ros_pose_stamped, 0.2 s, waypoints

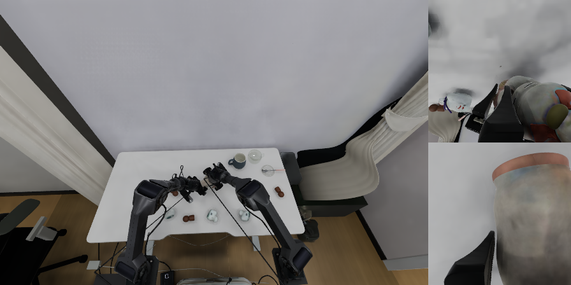R 448 -6 58, 31 9 -95, -77 -57 -30, 93. L 400 59 83, 33 -41 -85, 76 65 -1, 61. Camera -54 11 1057, 63 -3 -78, -5 -100 1
right_pose: {position: {x: 0.4480, y: -0.0059, z: 0.0579}, orientation: {x: -0.877, y: 0.453, z: -0.118, w: 0.111}}
right_gripper: {position: 0.0927}
left_pose: {position: {x: 0.3996, y: 0.0587, z: 0.0828}, orientation: {x: 0.400, y: 0.875, z: -0.120, w: 0.245}}
left_gripper: {position: 0.0606}

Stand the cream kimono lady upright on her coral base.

right_pose: {position: {x: 0.4530, y: 0.0028, z: 0.0801}, orientation: {x: -0.867, y: 0.474, z: -0.057, w: 0.145}}
right_gripper: {position: 0.0820}
left_pose: {position: {x: 0.4065, y: 0.0632, z: 0.1167}, orientation: {x: 0.426, y: 0.850, z: -0.137, w: 0.279}}
left_gripper: {position: 0.0550}
